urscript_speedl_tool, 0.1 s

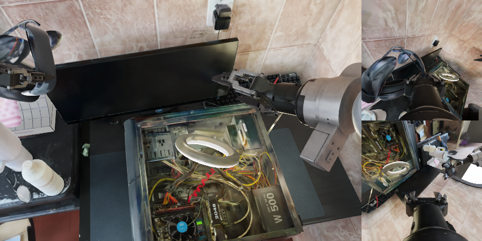R 94 450 340, -56 59 58, -70 -71 5, 79. L -307 509 423, 57 65 51, 80 -28 -53, 12. Camera 984, 0 86 51, 100 0 0

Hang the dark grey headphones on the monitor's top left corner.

speedl(in_tool([0.000, 0.000, 0.000, 0.00, 0.00, 0.00]), a=5) # right
rq_move(54) # right
speedl(in_tool([-0.003, -0.086, 0.014, 0.05, 0.01, -0.27]), a=5) # left
rq_move(255) # left
